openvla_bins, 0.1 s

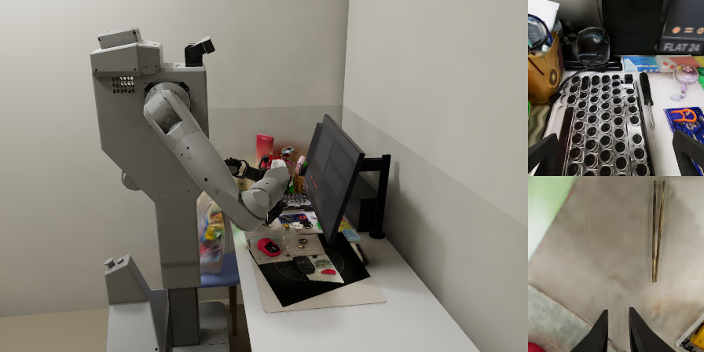R 20 190 1937, -24 87 44, 71 -15 69, 16. L 54 29 2145, 92 33 22, 12 32 -94, 89. Camera 893, 0 -94 -34

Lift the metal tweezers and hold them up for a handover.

128 128 133 129 125 130 45 128 128 128 128 128 128 255
